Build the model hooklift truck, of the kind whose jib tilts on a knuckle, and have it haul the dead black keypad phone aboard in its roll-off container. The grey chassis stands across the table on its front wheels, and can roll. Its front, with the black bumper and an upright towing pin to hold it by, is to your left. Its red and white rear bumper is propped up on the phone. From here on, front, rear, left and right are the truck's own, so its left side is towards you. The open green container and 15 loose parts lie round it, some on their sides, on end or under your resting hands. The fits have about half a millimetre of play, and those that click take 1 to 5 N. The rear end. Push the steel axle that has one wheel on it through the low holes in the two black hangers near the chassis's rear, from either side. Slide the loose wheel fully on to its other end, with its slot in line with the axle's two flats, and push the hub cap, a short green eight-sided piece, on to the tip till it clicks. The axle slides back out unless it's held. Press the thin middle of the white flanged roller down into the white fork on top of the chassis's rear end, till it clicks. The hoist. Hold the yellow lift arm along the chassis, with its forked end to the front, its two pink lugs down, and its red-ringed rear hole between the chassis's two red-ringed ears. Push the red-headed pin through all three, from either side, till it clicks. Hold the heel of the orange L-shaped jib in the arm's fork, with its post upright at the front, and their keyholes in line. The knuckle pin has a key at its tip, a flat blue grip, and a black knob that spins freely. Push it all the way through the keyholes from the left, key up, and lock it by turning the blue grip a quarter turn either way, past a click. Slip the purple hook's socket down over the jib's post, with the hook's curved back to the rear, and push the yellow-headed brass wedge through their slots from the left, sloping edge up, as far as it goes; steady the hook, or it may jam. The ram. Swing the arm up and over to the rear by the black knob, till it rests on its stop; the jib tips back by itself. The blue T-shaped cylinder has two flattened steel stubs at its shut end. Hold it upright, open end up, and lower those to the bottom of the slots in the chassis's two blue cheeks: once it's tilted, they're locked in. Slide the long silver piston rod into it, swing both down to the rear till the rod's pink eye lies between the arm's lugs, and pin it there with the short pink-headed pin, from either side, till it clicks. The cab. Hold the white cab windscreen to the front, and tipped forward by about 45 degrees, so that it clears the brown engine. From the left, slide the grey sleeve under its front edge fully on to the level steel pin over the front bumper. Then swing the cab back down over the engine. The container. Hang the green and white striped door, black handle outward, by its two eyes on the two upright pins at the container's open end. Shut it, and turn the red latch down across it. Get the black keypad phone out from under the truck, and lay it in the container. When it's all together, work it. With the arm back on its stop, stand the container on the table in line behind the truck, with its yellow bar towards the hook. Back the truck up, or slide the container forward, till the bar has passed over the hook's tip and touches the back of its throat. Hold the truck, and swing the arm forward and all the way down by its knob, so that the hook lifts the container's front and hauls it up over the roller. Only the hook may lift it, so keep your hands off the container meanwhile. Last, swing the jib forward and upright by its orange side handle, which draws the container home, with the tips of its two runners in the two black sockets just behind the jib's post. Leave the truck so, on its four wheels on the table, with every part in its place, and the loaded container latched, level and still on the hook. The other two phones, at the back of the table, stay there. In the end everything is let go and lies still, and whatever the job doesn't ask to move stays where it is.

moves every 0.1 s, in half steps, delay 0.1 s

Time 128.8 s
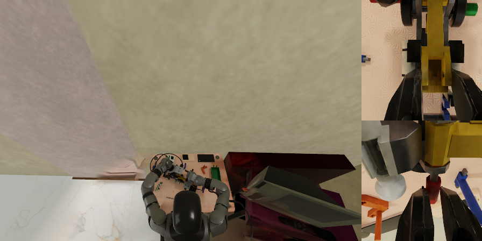C550 R522773343501593537409486538011e564721304 L502769338550584479462499407024e459717308

R487504480 L499494510
R487504480 L502494509
R487504480 L502496509
R487504480 L499496510
R487504480 L502494509
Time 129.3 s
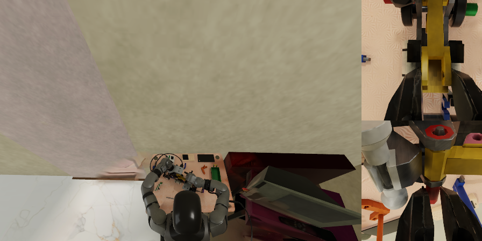C550 R522773340502593538409486539011e564722304 L502769338550584479462499407024e458716308

R485506477497494503490 L502494509503496497490
R483508473493492502490 L502492515505494497490
R477510469491490504490e495496503 L503490519507492498490
R483510471491492502490e495494505 L503490519507492498490
R483510471491492502490 L504490518507494498490
